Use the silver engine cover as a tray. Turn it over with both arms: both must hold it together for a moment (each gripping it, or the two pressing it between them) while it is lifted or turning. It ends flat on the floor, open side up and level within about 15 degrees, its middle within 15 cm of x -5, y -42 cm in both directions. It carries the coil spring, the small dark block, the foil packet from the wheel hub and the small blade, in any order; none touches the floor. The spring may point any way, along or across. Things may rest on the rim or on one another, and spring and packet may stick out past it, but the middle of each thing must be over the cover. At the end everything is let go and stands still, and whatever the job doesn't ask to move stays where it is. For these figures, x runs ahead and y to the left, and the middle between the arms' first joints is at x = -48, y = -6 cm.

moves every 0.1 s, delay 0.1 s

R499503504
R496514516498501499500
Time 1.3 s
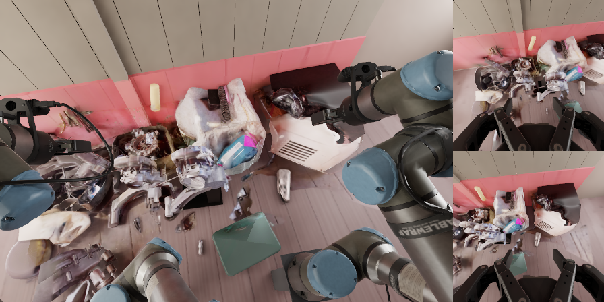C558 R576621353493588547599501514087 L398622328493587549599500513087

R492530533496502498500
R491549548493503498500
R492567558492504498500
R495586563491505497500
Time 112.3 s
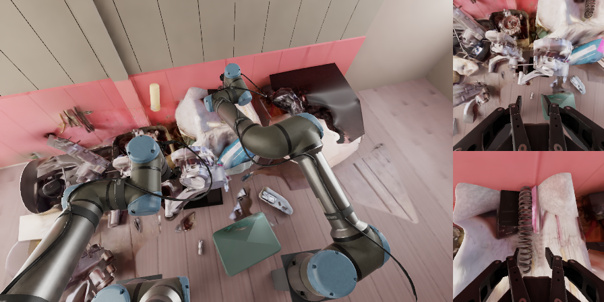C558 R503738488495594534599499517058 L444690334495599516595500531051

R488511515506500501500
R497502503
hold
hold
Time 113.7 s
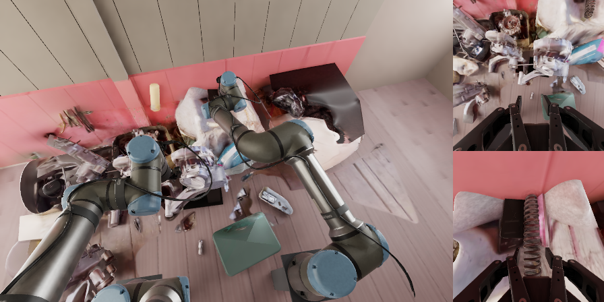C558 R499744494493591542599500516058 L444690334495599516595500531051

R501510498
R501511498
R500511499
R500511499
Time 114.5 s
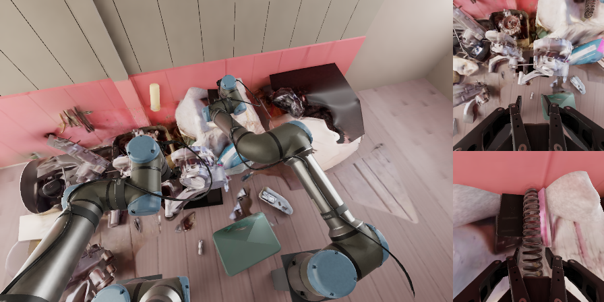C558 R499749494493591542599500516058 L444690334495599516595500531051

R500508499
R500507500
R500507500
R500506500
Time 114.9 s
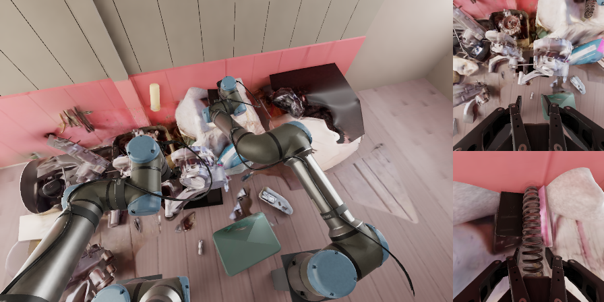C558 R499751494493591542599500516058 L444690334495599516595500531051

R500506500
R500505500
R500505500
R500505499
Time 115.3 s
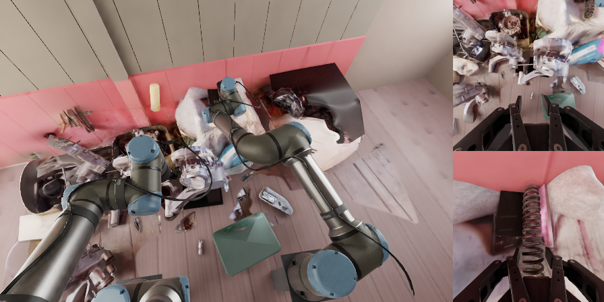C558 R499752494493591542599500516058 L444690334495599516595500531051

R500505499
R500505499
R500506499
R500507499
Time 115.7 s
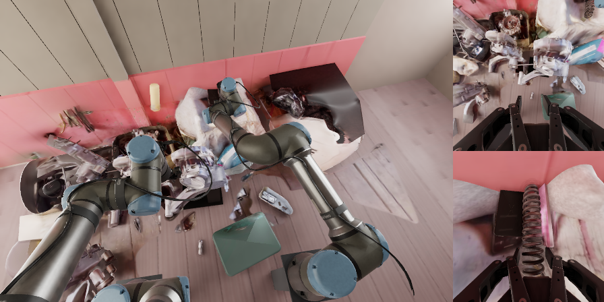C558 R499753494493591542599500516058 L444690334495599516595500531051

R500506499
R500505500
R500505500
R500505500
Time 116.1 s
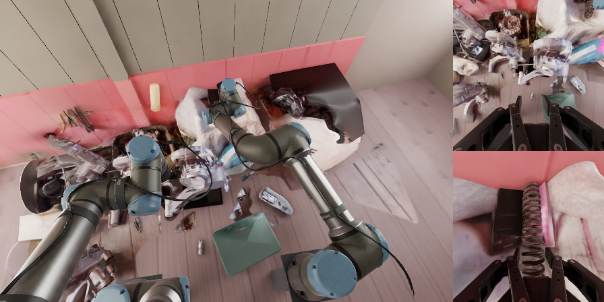C558 R499754494493591542599500516058 L444690334495599516595500531051

R500504499
R500502499
R500502499
hold
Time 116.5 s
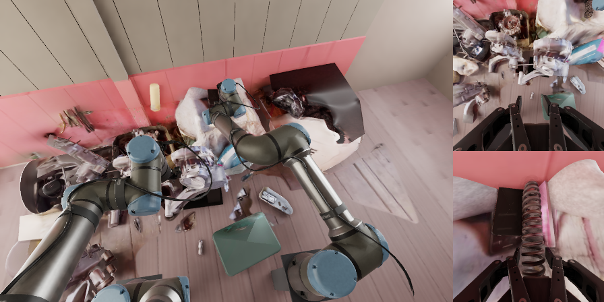C558 R499755494494591542599500516058 L444690334495599516595500531051

hold
hold
R500501500500501500460
R500501500500501500460
R500501500500500500460
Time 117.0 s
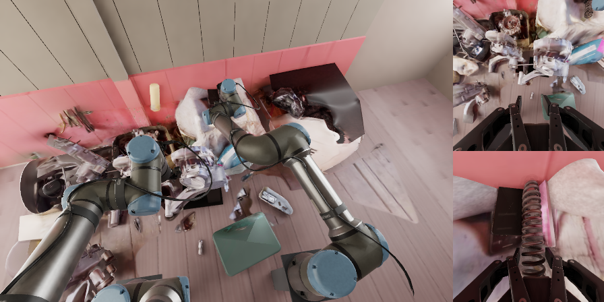C558 R499755494494591542599500516053 L444690334495599516595500531051

R501501500500500500460
R501501500500500500460
R501501500500500500460
hold
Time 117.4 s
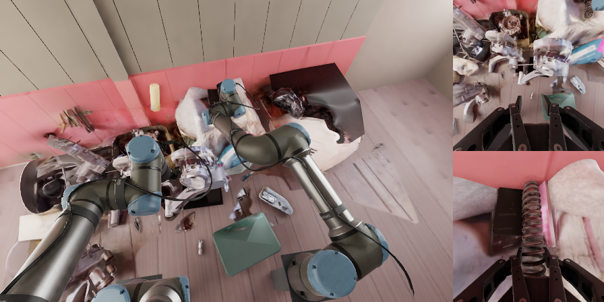C558 R499755494494591542599500516048 L444690334495599516595500531051

hold
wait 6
R501493499
R501486497
R501472495
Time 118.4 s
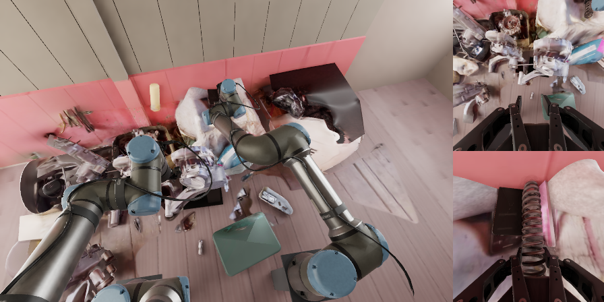C558 R499755493494591541599499516048 L444690334495599516595500531051

R500460497
R504447493
R509444487
R519446478
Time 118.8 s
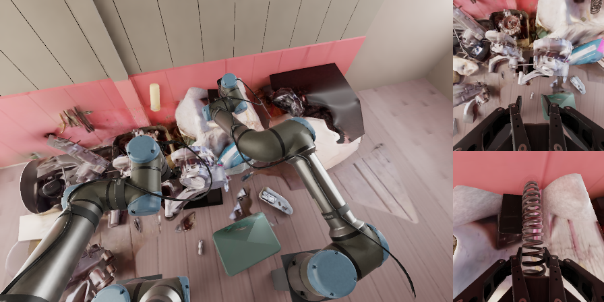C558 R500743490494591541599499516048 L444690334495599516595500531051

R527450474501501501490
R536457469
R537458468
R528469476
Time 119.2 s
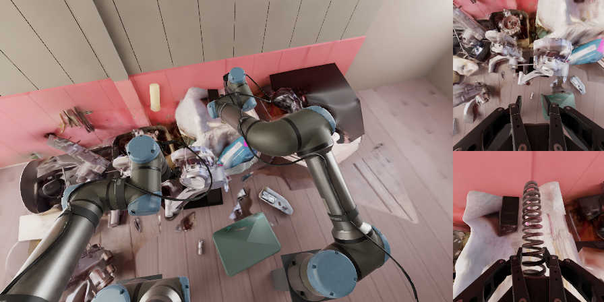C558 R510728479494591540599500515048 L444690334495599516595500531051

R518477486
R510485493
R511485493
R511484493
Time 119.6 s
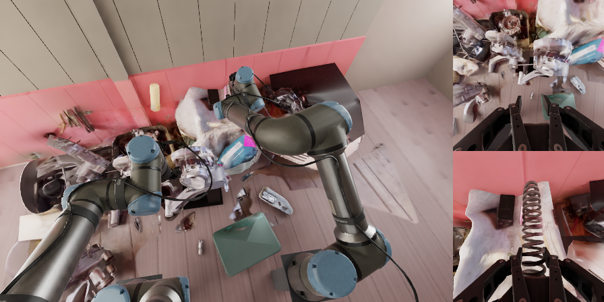C558 R517723473494591540599500515048 L444690334495599516595500531051

R511484493
R511484492
R509486494
R518477485501501501490
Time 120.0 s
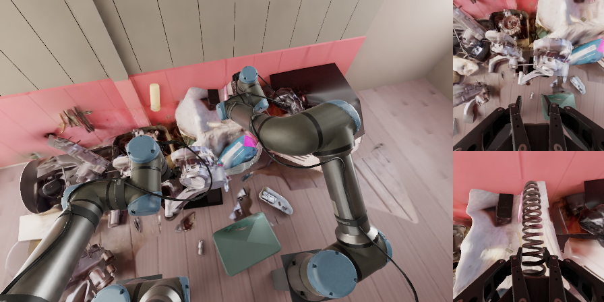C558 R521720469494591540599500515048 L444690334495599516595500531051

R528469476
R532464472
R527468477
R514479489
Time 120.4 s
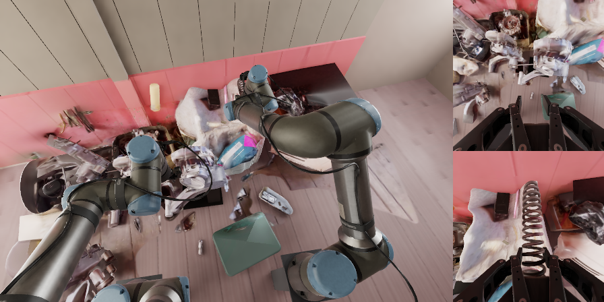C558 R530712461494591540599500515048 L444690334495599516595500531051

R507488496
R500493503
R500495502
R500495502
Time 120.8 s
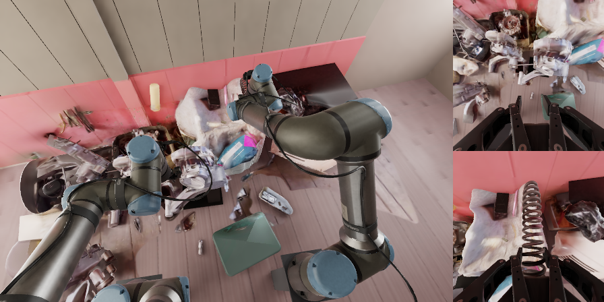C558 R532709458494591541599500515048 L444690334495599516595500531051

R500495502
R500495502
R501496501
R501497501
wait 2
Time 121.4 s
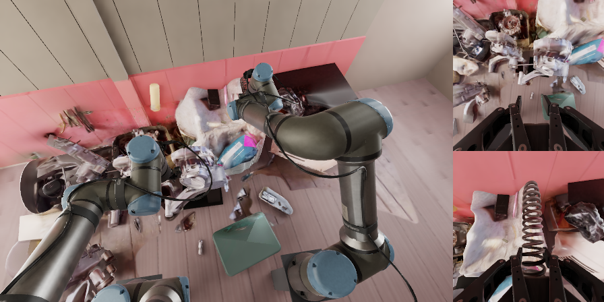C558 R532708459494591541599500515048 L444690334495599516595500531051

hold
R505502497
R519505490500498499490
R540510479499495499490
R560514466498492499490
R574518453497490499490
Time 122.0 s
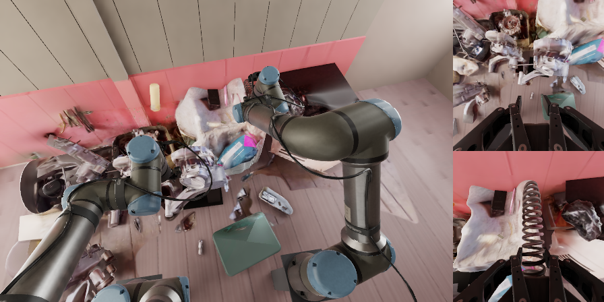C558 R541710454493591540598500518048 L444690334495599516595500531051

R582520439498488499490
R585521427498487500490
R583521415499486500490
R575519408500486501490
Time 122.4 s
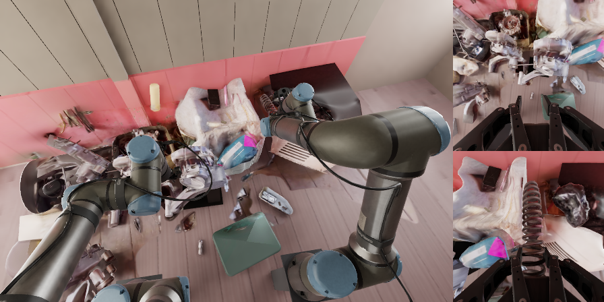C558 R571717432488592536594500533048 L444690334495599516595500531051

R566517404501486501490
R554514406502487502490
R542511412502489501490
R530508424502491501490
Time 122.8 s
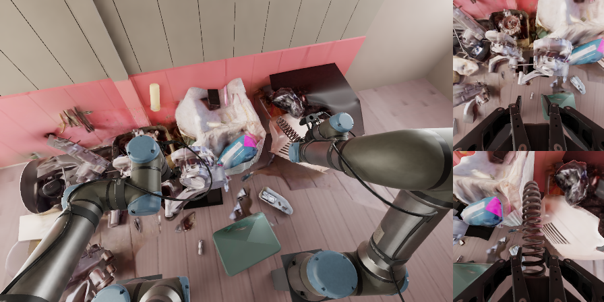C558 R594723398480592535587500549048 L444690334495599516595500531051

R520505442502493501490
R511504463501495501490
R504502483
R500501496
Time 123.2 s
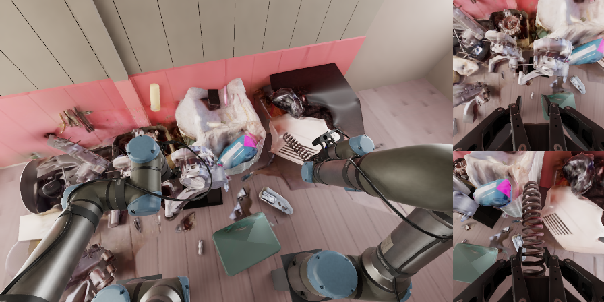C558 R601725378476591535583500556048 L444690334495599516595500531051

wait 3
R500504500
R500513502500499500490
R500526505500498499490
R500540508499496499490
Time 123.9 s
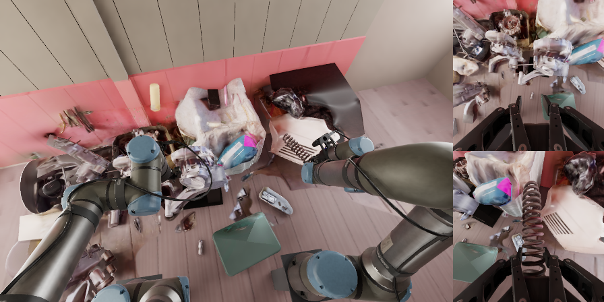C558 R601727378476591535583500556048 L444690334495599516595500531051

R499553508499495498490
R498565506498493498490
R497575501498493498490
R496582496498492498490
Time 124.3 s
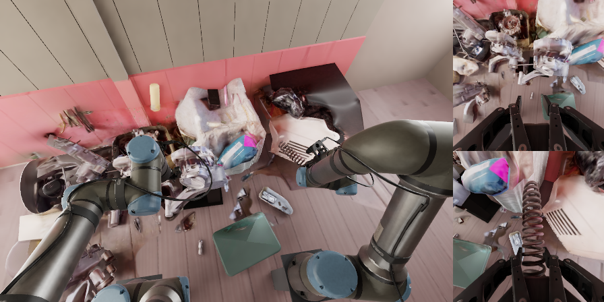C558 R601747380476592532579499561048 L444690334495599516595500531051

R495587488498492498490
R495590480498492498490
R494589472498492498490
R494586465498492499490
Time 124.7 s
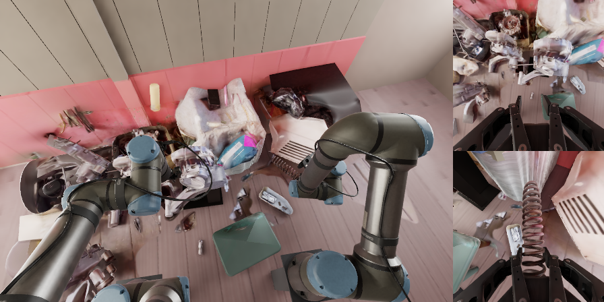C558 R600778376475593527573499569048 L444690334495599516595500531051

R494579461498492499490
R494571458498493499490
R495561458499494498490
R495550462499495499490
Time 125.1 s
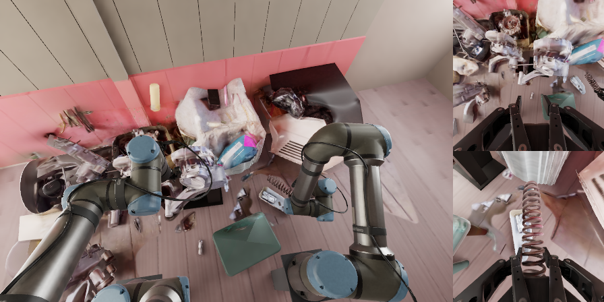C558 R599806362475594523566499575048 L444690334495599516595500531051

R496537470499496499490
R497522481
R499509491
R498502498
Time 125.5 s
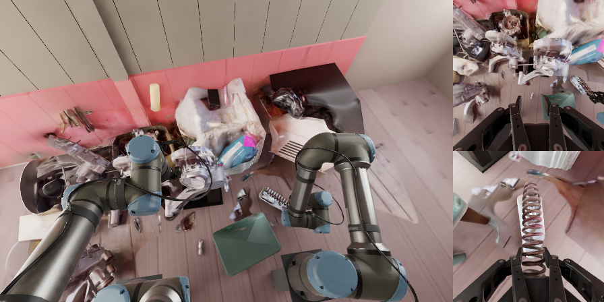C558 R598818352475594521563499577048 L444690334495599516595500531051

hold
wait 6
R501504499
R501508497
R502511497
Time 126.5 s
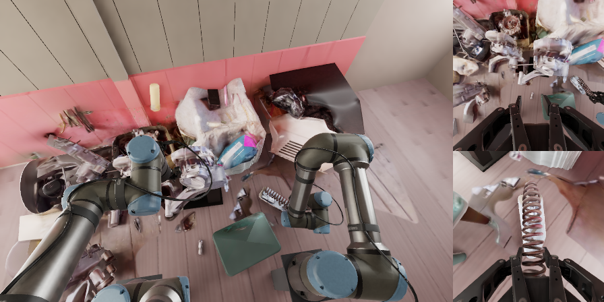C558 R597819352475594521563499578048 L444690334495599516595500531051

R502510497
R503510498500501500490
R503510497
R504510497500502500490
